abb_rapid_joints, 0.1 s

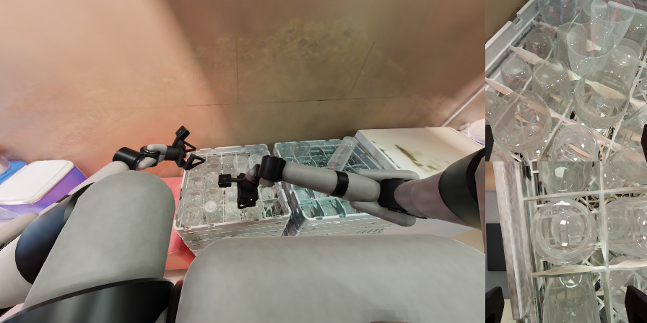R joints -33 28 -66 -119 -8 65 -47, 382 66 882, -1 35 -94, 100 2 0, 73. L joints 0 64 -1 -112 37 17 -48, 546 244 966, 47 -71 -53, -83 -56 1, 89. Torso joints 688. Base. Camera 64 61 1410, 70 -1 -71, -2 -100 0
T_ROB_R: MoveAbsJ [-32.5,27.7,-66.4,-119.0,-7.6,65.3,-46.7], vmax, fine, tool0;
T_ROB_R: g_MoveTo 73.0;
T_ROB_L: MoveAbsJ [-0.5,64.2,-1.2,-111.5,36.7,17.0,-48.2], vmax, fine, tool0;
T_ROB_L: g_MoveTo 89.2;
Set_torso [688.2];
Set_base [0.0,0.0,0.0];

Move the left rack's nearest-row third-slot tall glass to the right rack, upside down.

T_ROB_R: MoveAbsJ [-32.2,26.5,-66.8,-118.1,-7.9,65.6,-46.3], vmax, fine, tool0;
T_ROB_R: g_MoveTo 73.2;
T_ROB_L: g_MoveTo 90.0;
